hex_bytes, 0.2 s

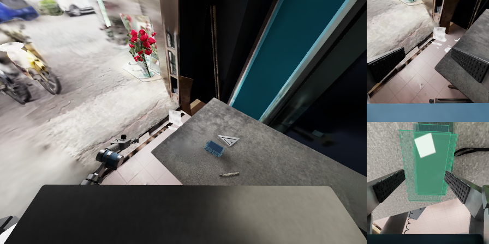R 566 1105 -54, 0 100 -2, 46 -2 -89, 82. L -387 801 510, -1 70 72, 100 1 0, 93. Base. Camera 1166, 0 77 64, 100 0 0

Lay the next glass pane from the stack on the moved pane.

77F45780782B7B4809248800800800800800800015800800800
